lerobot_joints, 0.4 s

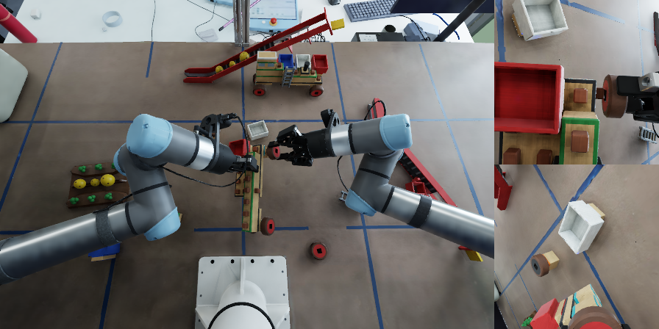R joints 32 -69 85 -11 113 -240, 421 -105 121, 13 76 -63, -47 -51 -72, 52. L joints -26 -125 -89 -142 -113 -81, 363 -27 128, 2 -64 -77, -13 -77 63, 32. Camera 184 -5 699, 32 -2 -95, -3 -100 1
{"right_j1.pos": 32.1, "right_j2.pos": -68.8, "right_j3.pos": 84.5, "right_j4.pos": -11.5, "right_j5.pos": 113.3, "right_j6.pos": -239.6, "right_grip.pos": 59, "left_j1.pos": -26.0, "left_j2.pos": -124.9, "left_j3.pos": -88.6, "left_j4.pos": -142.0, "left_j5.pos": -113.1, "left_j6.pos": -80.6, "left_grip.pos": 37}

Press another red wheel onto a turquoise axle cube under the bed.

{"right_j1.pos": 32.2, "right_j2.pos": -68.2, "right_j3.pos": 83.4, "right_j4.pos": -10.6, "right_j5.pos": 113.6, "right_j6.pos": -239.6, "right_grip.pos": 13, "left_j1.pos": -26.0, "left_j2.pos": -124.9, "left_j3.pos": -88.6, "left_j4.pos": -142.0, "left_j5.pos": -113.1, "left_j6.pos": -80.6, "left_grip.pos": 0}
